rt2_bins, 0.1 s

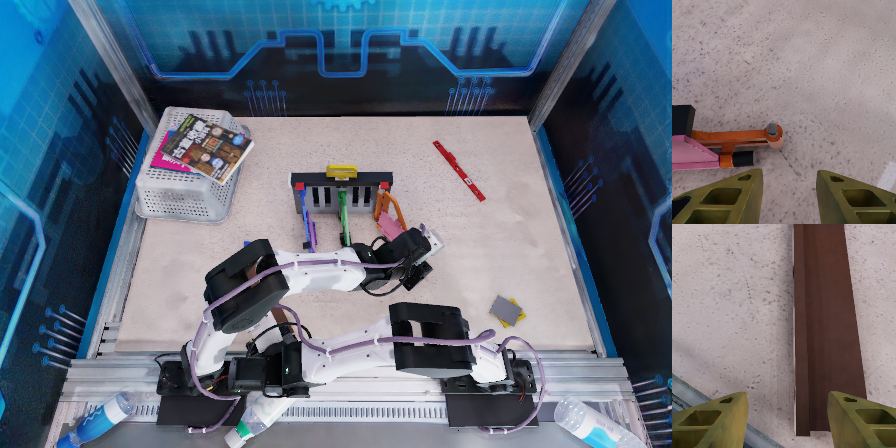R 83 170 56, 62 35 -70, 50 -86 2, 39. L 245 -173 88, 41 -57 -71, -81 -59 0, 26. Camera -151 12 970, 49 1 -87, 0 -100 -1

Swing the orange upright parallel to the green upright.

0 128 128 128 128 128 128 149 128 128 128 128 128 127 185
